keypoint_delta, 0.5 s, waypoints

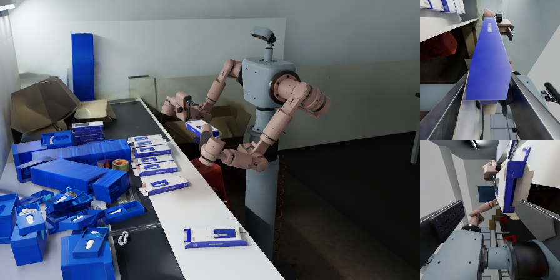R -82 549 1909, 45 0 -89, 0 100 0, 81. L -16 591 1708, -1 0 100, 0 -100 0, 29. Camera 874, 0 34 94, 100 0 0

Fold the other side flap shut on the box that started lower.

R526502516497494500497503499 L498499502499504500499495501
